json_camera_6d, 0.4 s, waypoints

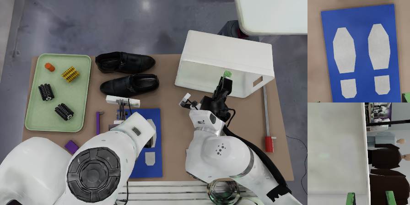R 247 -85 641, 37 -86 34, 3 -36 -93, 36. L -78 111 583, -1 6 100, 100 -2 1, 82. Camera 847, 0 -23 -97
{"right": {"position": [0.247, -0.085, 0.641], "rotation": [-0.930, -0.350, 0.107, 0.028, -0.360, -0.933], "gripper": 0.036}, "left": {"position": [-0.078, 0.111, 0.583], "rotation": [-0.016, -0.998, 0.060, 1.000, -0.016, 0.007], "gripper": 0.082}}

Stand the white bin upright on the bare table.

{"right": {"position": [0.259, -0.112, 0.653], "rotation": [-0.930, -0.350, 0.107, 0.028, -0.359, -0.933], "gripper": 0.036}, "left": {"position": [-0.075, 0.087, 0.637], "rotation": [-0.016, -0.998, 0.057, 1.000, -0.015, 0.007], "gripper": 0.082}}
